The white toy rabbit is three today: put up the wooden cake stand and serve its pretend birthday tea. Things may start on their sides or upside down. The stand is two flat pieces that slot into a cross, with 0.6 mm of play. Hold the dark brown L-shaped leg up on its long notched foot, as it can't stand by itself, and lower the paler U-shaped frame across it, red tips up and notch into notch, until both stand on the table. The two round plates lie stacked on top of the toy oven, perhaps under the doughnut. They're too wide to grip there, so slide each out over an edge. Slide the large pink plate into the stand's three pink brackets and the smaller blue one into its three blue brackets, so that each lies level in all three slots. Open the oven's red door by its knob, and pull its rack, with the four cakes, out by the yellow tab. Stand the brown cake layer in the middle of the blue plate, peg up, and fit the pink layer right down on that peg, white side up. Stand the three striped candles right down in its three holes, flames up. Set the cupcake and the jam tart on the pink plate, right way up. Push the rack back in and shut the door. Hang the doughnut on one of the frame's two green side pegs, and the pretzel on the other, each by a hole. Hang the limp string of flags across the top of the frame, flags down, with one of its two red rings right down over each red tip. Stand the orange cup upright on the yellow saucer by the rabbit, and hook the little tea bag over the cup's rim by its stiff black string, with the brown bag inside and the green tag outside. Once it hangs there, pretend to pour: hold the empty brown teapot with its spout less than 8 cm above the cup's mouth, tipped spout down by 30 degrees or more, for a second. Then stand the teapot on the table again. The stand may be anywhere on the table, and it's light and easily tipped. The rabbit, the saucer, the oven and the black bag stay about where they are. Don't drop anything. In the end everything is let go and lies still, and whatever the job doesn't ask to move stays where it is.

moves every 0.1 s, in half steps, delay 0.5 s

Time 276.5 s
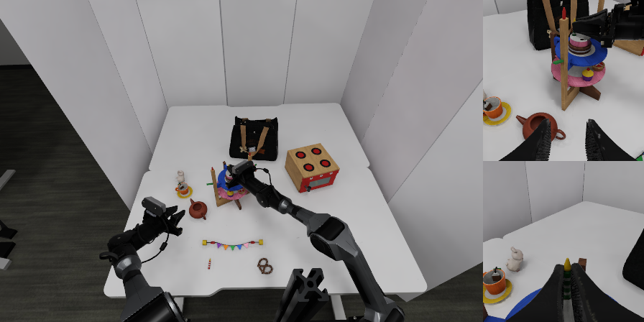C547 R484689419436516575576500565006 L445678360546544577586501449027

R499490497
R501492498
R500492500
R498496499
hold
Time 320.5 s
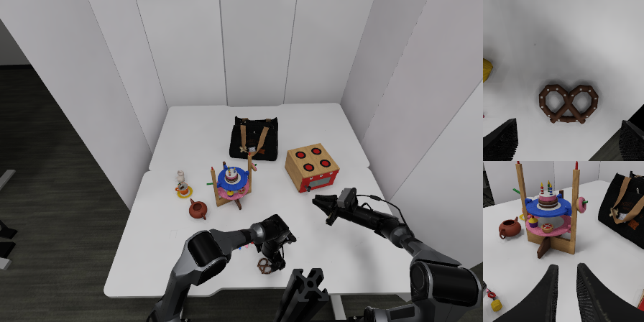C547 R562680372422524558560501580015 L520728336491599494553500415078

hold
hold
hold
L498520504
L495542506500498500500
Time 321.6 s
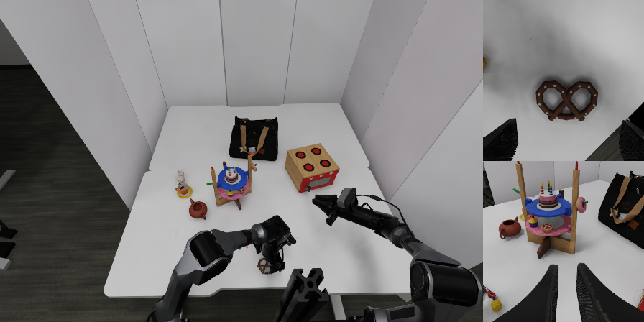C547 R562680372422524558560501580015 L519731335488599492552499415078

L496508505
L496506505
L494506504
L494506504
L496504503
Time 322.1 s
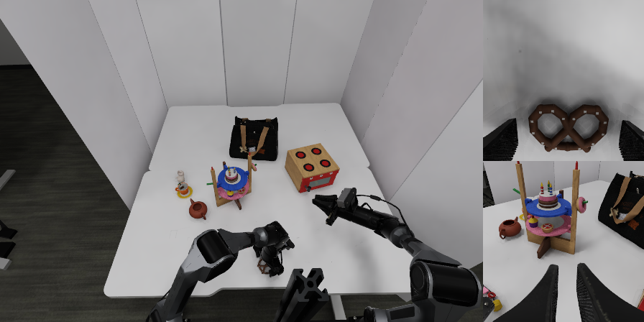C547 R562680372422524558560501580015 L519740335488599492552499415078

hold
hold
hold
hold
L500500500500500500474
L500500500500500500474
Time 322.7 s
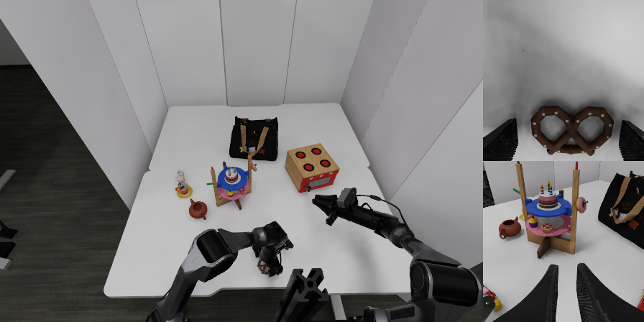C547 R562680372422524558560501580015 L519740336488599492553500415078

L500472500500500500487
L499446502501500498491
L493432525508504488491
L483426550512506479491
L461430583524512467490
L443436608534516461490
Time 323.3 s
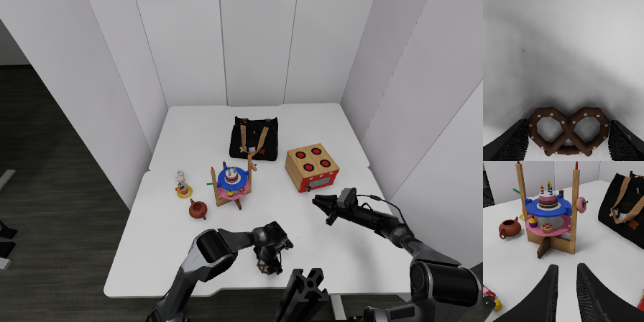C547 R562680372422524558560501580015 L519740336488599492553500415062

L427432618547520460490
L418424618556520465490
L410418606561518474490
L404414596565518480490
L411422575561514489490
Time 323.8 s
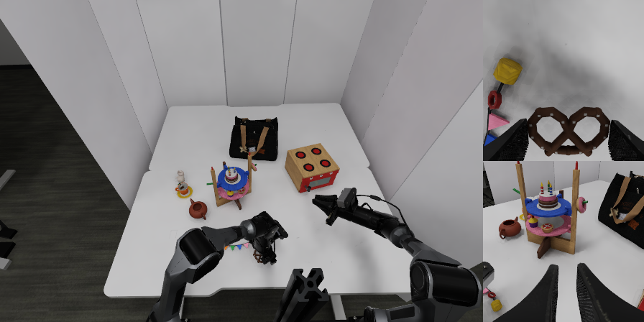C547 R562680372422524558560501580015 L514729344499600500549501413062

L420428557555512497490
L416428551555506501490
L406424553557502507490
L393418571563496508490
L389414585567492507490
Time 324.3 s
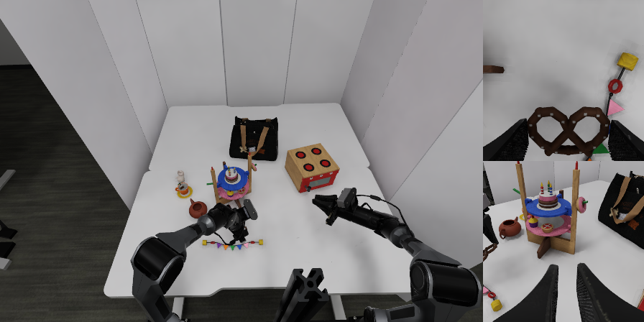C547 R562680372422524558560501580015 L494716366521591535540525412062

L401420593564490506490
L414426592557488505490
L432438583547492504490
L444452573539496507490
L453454566538504509490
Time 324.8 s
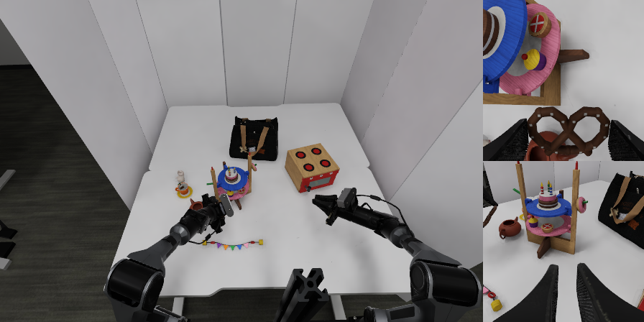C547 R562680372422524558560501580015 L473703378519572566537557427062

L459450563540512514490
L470454554541524517490
L480460546540532519490
L496476527534546516490
L508490511528554515490
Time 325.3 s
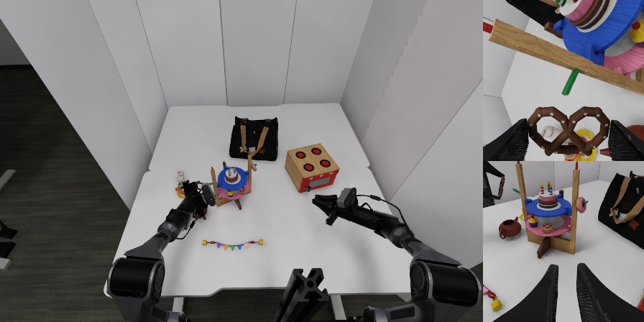C547 R562680372422524558560501580015 L456693394512547587536580452062

L518510486515560509490
L522524468506564505490
L521530455498558499490
L520532448494552495490
L528522469494536495490
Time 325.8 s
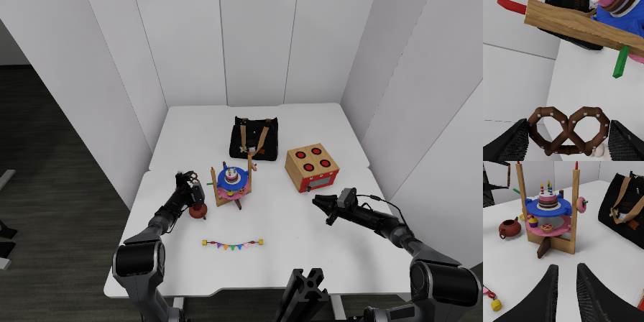C547 R562680372422524558560501580015 L450689403525528593516593468062

L536512495497522496490
L538504518500510496490
L542500529502504496490
L528496524
L510494520
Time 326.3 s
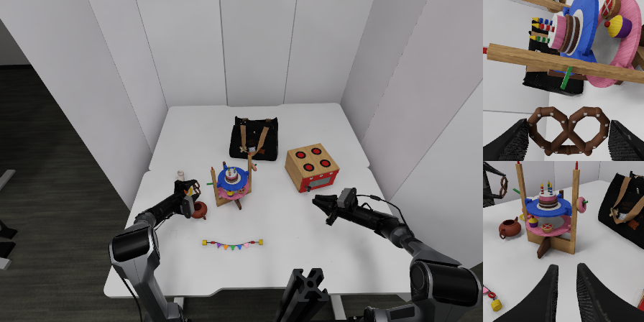C547 R562680372422524558560501580015 L452696395559527576501594466062

L499494515
L498494513
L497492512
L497492512
L498494510
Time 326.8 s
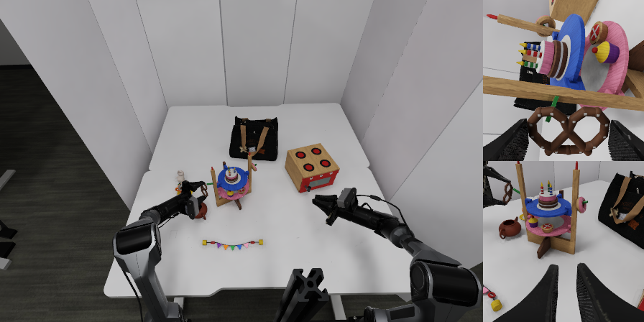C547 R562680372422524558560501580015 L460698396565528571499593464062

L499498506
hold
hold
hold
hold
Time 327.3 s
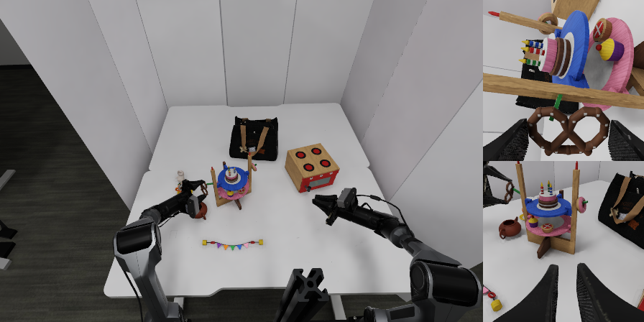C547 R562680372422524558560501580015 L459697397564527572500594465062

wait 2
L509504504
L520508509
L527512513501500503490
L528512515
L521516512500498504490
L514518509
L507514503
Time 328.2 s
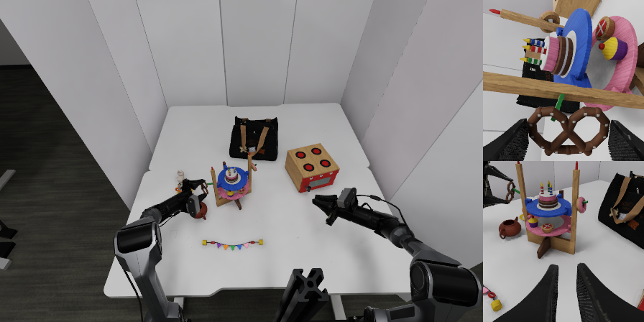C547 R562680372422524558560501580015 L460698398564527572500594465062

L502508501
L501504498
L501504498
L501504498
L499504497
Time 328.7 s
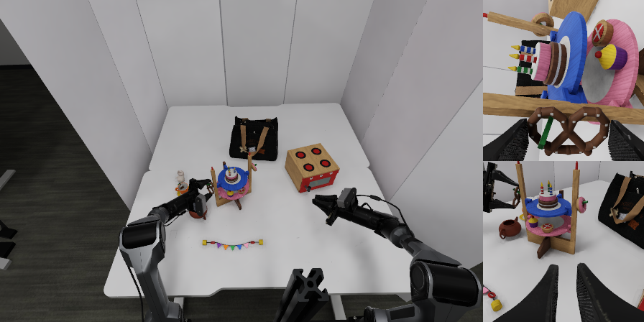C547 R562680372422524558560501580015 L465701400563528572499594465062

hold
hold
R503498535509510491500 L501502498500500500521
R508494568519520483500 L501504498500500500521
R517496614529534467504 L501502498500500500513
R522500645534546456500 L501502498
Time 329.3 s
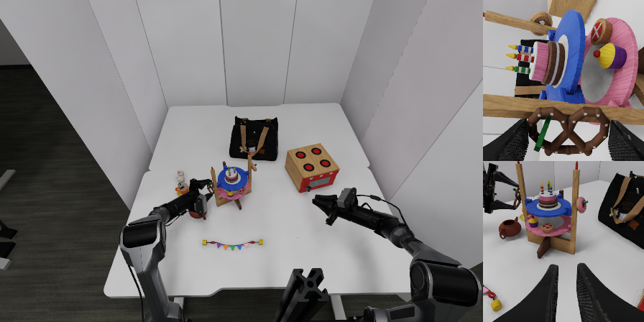C547 R562680372422524558560501580015 L465701401563528572499594465062

R518520645525548448506
R512538634512548442500
R492566598491538438506 L488484488
R471586566476528438500 L475470477
R450604523463514438506 L466458469502498501500
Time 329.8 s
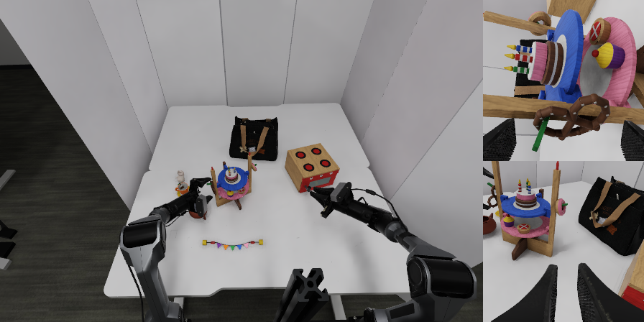C547 R562680383431525568567485573017 L465701401563528573498594465081

R435614493452506438500 L462446464
R423612457446494441505 L456456490507486508500
R415608431442486444500 L448468517509474513500
R411596403440476454500 L421486545507454523489
R408586386440470463500 L395498559506440529489
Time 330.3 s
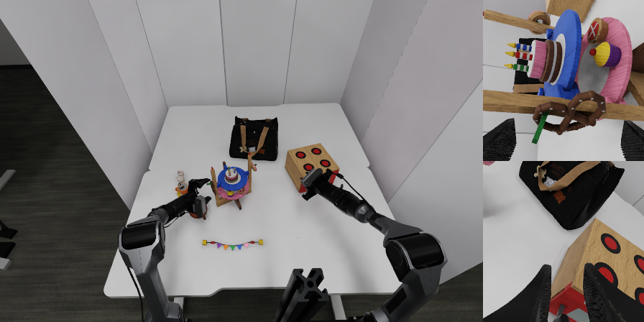C547 R559692406465547581569454556026 L463700399562529573499593464081

R408570372440462472500 L381512550495434533487
R407558363440456478500 L379522536486432533492
R412544359443452484500 L387538509473438529488
R417534357446452488500 L400550488462442524491
R434520378455458492500 L427564459449454520486
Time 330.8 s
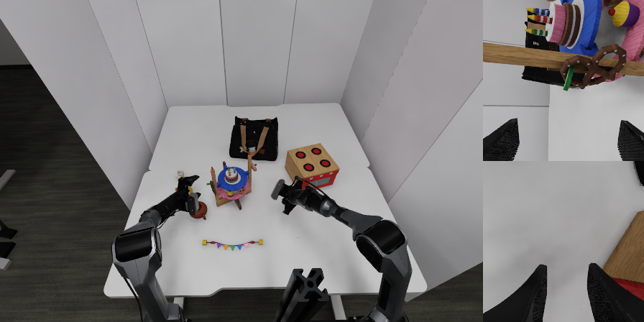C547 R541715395485583554543456579032 L451696401546531583496594467074

R448510400464466496500 L452572438440464516490
R471502440478480499500 L476572416433476510487
R488498470489490499500 L490568405430480507491
R497496488494496499500 L520558392429490495491
R499496493 L544550388431492483495
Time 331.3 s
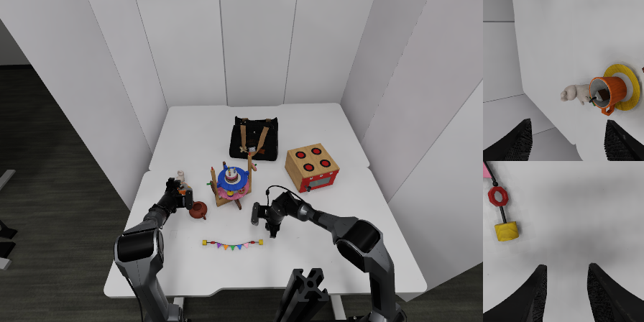C547 R523726368487598514511488599032 L429707404499553585495585447053

R500496496 L577536388434502471500
R500498496 L601522393439508460500
R500498496 L617502402448516456500
L623488412457520451500
L606478435468520456500
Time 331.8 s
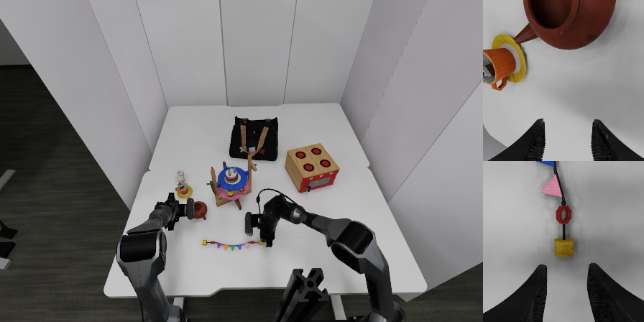C547 R518727359487599501500499600032 L426725384485587547503548412035

L586472454478518463500
L550476475488512479500
L524482491496506489500
L507486499
L503486504
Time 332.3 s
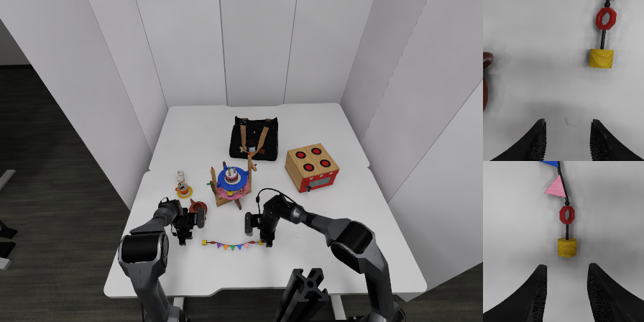C547 R518727358487599499499501600032 L447729362513599508505508400034

L501488503
L501488503
L501490503
L499492502
L499496502
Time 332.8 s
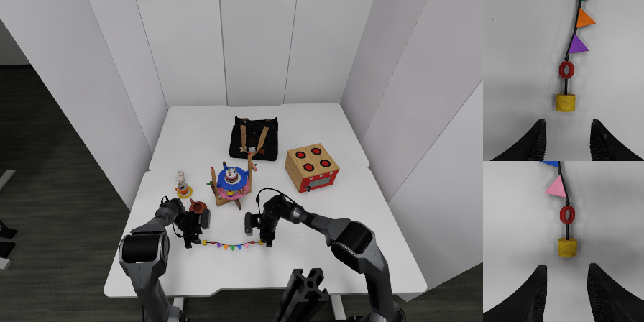C547 R518727358487599499499501600032 L455728358526597499501499400034

hold
hold
hold
R497522501 L504524500
R494546504 L511546501
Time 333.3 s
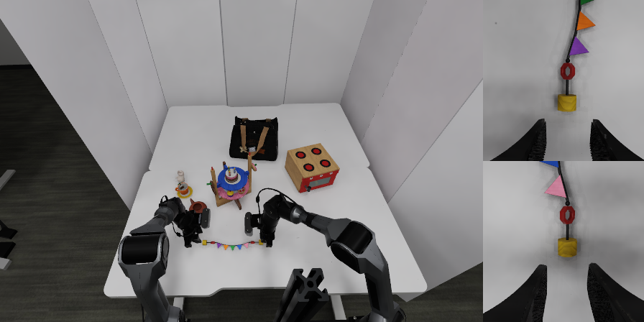C547 R518727358487599499499501600032 L455726358526597500500500400034

R492560503500502500500 L513562502
R490566502 L516572499
R491556500 L512564497
R491548500 L512556497
R494530499 L507540494
R496516498 L503526495
R498508499 L501518494
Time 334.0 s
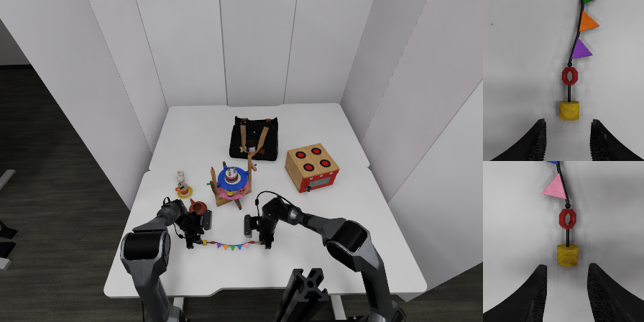C547 R517732358488599499499501600032 L456730358526596500500500400034

R500504500 L501514494
R500504500 L501514494
R501504498 L502514492
R501504498 L501512494
L500506496
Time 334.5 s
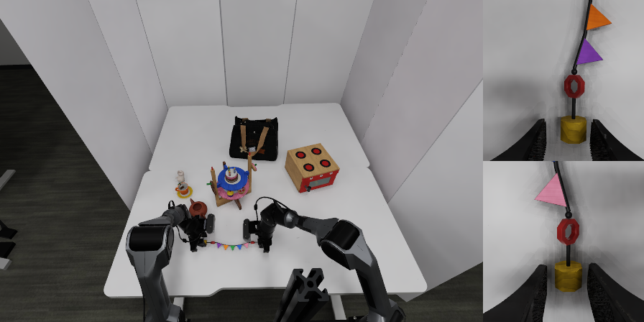C547 R516740358488599499500501600032 L458738359526596501500501400034

hold
hold
hold
R498500499500500500477 L501500498499498502476
R498500499500500500477 L501500498500498500476
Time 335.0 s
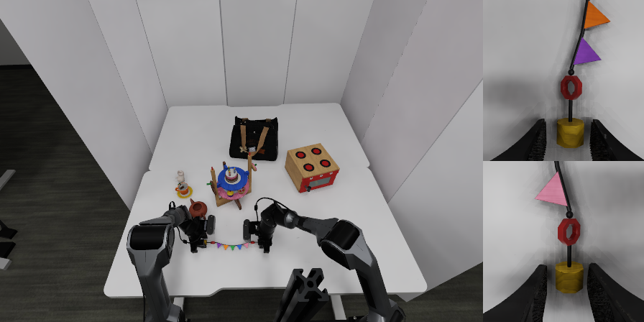C547 R516740358488599499500501600032 L458739358526597500500500400034

R499500502500500500489 L500500500500500500488
R499500502500500500491 L497500501500500500491
R499500502500500500491 L498500499500500500491
R499500502500500500491 L498500499500500500491
R499480502 L499482502
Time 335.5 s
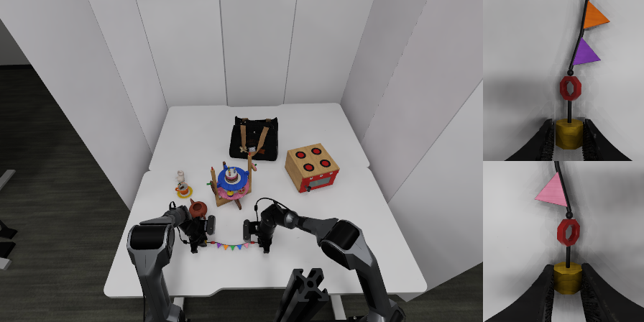C547 R516740358488599499500501600020 L459739358526597500500500400020

R498462504 L501464503
R498432510502500501490 L504434506
R498406514 L507406512502500501490
R500388524511496501490 L509388518508496502490
R503380532518492500490 L513380519513494502490
R509380546529488498490 L512380521520488500490
R514382555538486498490 L509382524526484501490
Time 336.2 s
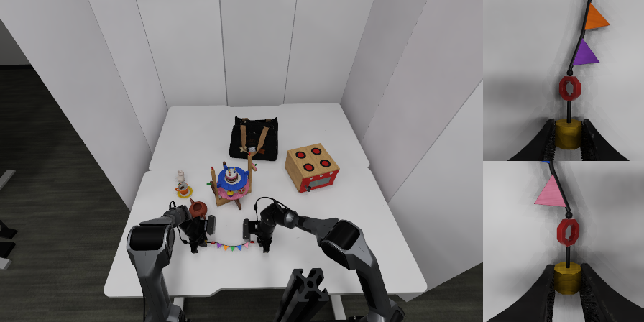C547 R516738358487599499500501600019 L459738358526597499501499400019

R517386568547482500490 L509384528532480502490
R517388577552480502490 L507388532536476504490
R514392584557478505490 L508392535539474505490
R510394591563476508490 L509394537541474506490
R509396597564476510490 L509396546545474508490
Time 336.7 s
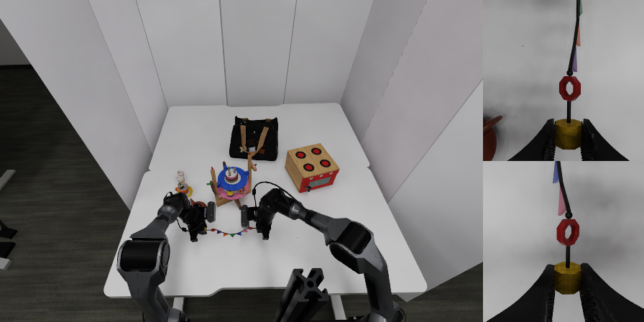C547 R514719363485599506497493600019 L461719361526596506503506400019

R513402599563476512490 L508398548547474509490
R512406601562476514490 L509400551548474511490
R509406602563476516490 L508402553548474511490
R505406606562476518490 L508404559545476512490
R502408609559476519490 L505404564544476514490
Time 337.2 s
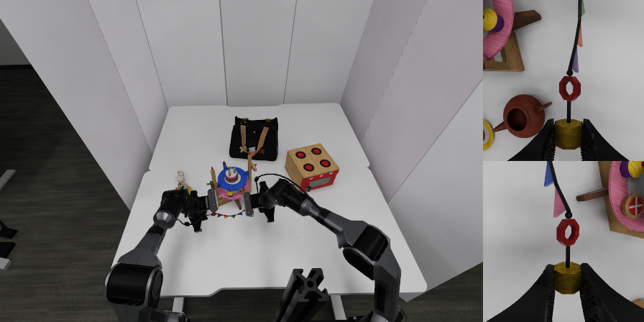C547 R514697378477589539482457589019 L463697367519592533519530406019

R500414608551480518490 L505408573539480512490
R497420609543484516490 L504420581532484511490
R500438604529492509490 L489440583520490509490
R503452597515496505490 L479454581510494507490
R504472581508500502490 L474472569506498505490
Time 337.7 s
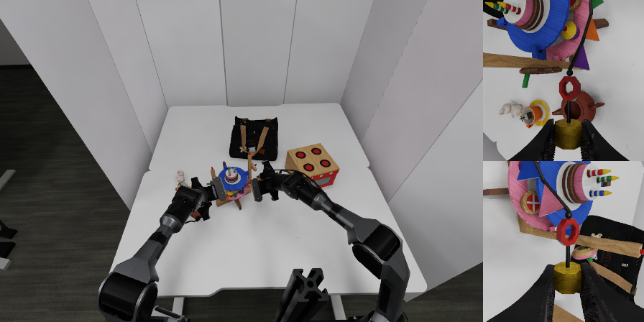C547 R515681398459564564476424561019 L465682377502581559531556423019

R505490569 L474486561
R503502550 L479496545
R502508538 L485496537
R505504522 L493490525
R510496511 L497484516507502499490
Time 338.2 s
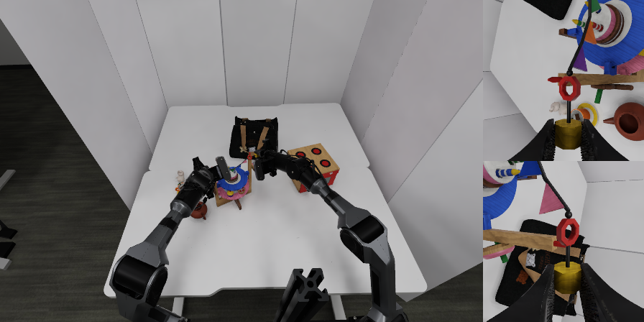C547 R513670420447545572479411540019 L465670393492570571534569436019

R513492506 L499482511507502499490
R513488506 L500482509506502501490
R513488506 L500482509506502501490
R513490506 L500482509
R513492506 L501484507
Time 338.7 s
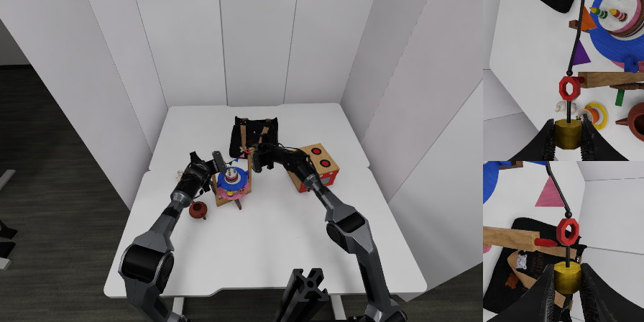C547 R511672428447545572479411540019 L461672400491571570533569435019

R509496504 L499490506
R504496502 L498496504
hold
hold
hold
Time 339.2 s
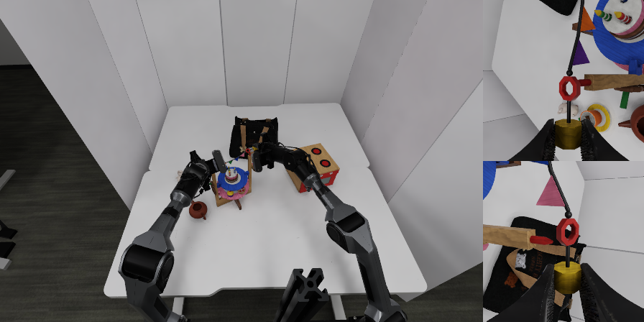C547 R511671428447545572479411540019 L461671401491570571533569436019

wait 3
R503502499 L503504499
R504504497 L507510499
R506508496 L508512497
R506508496 L508516497
R505506498 L505512498
R503504499 L505506498
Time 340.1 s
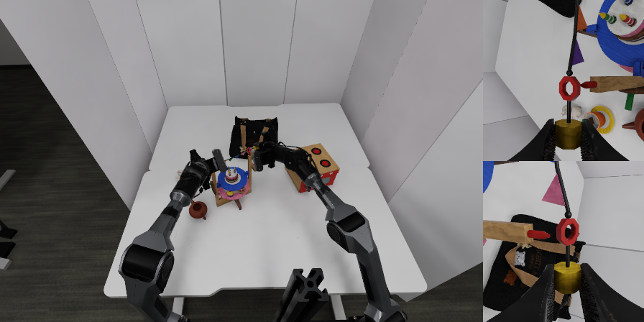C547 R512671429447545572479411540019 L461670401491569572532570437019

L503504499
L503504499
L504504497
L504504497
L503502499
